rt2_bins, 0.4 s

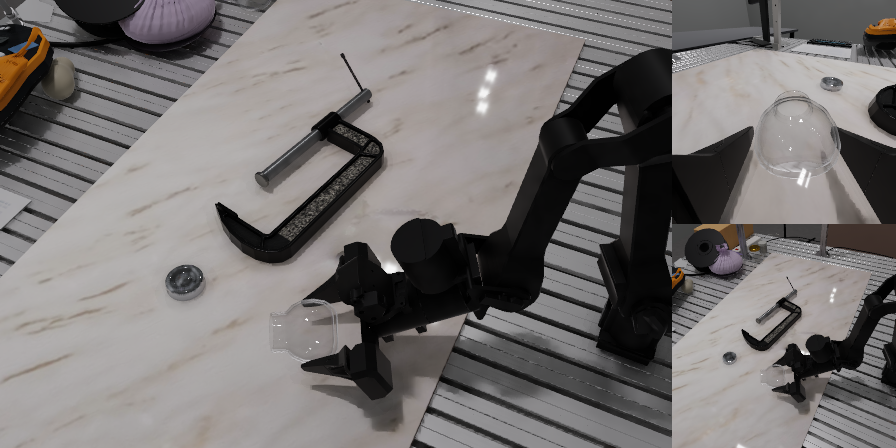R 340 186 37, 80 44 -40, 48 -88 0, 86. Camera 84 564 737, 33 -58 -74, -89 -46 -4

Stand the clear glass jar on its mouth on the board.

0 130 128 128 141 102 127 0
